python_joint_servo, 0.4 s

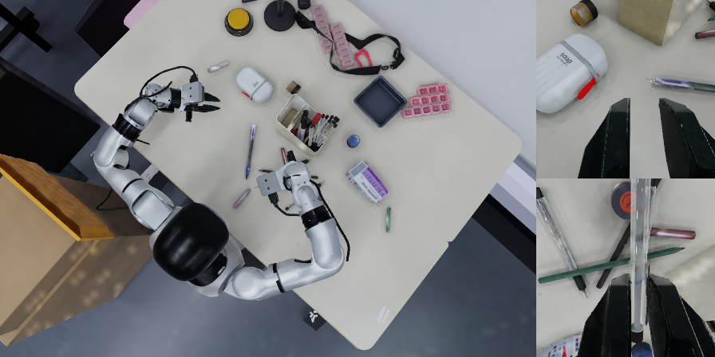R joints -100 -52 81 -7 11 4 76, 275 -45 136, 3 13 -99, 49 86 13, 8. L joints -9 71 9 -1 -43 27 -57, 299 226 133, 55 -66 -51, -77 -64 1, 16. Camera 138 -98 1328, 8 8 -99, 63 -77 -1
right.servo_j([-1.744, -0.908, 1.420, -0.125, 0.195, 0.078, 1.318])
right.gripper.move(0.008)
left.servo_j([-0.156, 1.235, 0.164, -0.021, -0.750, 0.468, -1.002])
left.gripper.move(0.016)

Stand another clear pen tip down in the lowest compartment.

right.servo_j([-1.882, -0.935, 1.430, -0.162, -0.013, 0.020, 1.289])
right.gripper.move(0.000)
